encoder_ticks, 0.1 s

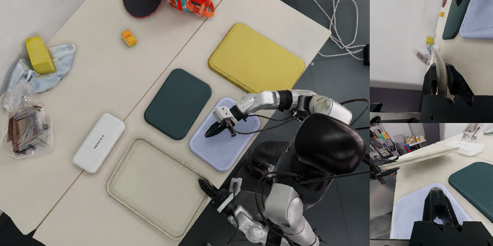R joints -29 -25 28 -12 33 34 26, 268 48 64, 33 89 -32, 88 -41 -22, 0. L joints 35 11 15 -26 56 -30 7, 200 188 85, 98 -17 -10, -14 -27 -95, 16. Camera 193 290 1217, 14 -19 -97, -82 -57 0
1723,1767,2368,1915,2425,2435,2340,0,2445,2175,2223,1748,2684,1708,2133,16

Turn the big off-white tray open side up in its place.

1718,1767,2364,1911,2427,2433,2342,0,2449,2163,2212,1745,2753,1723,2137,0
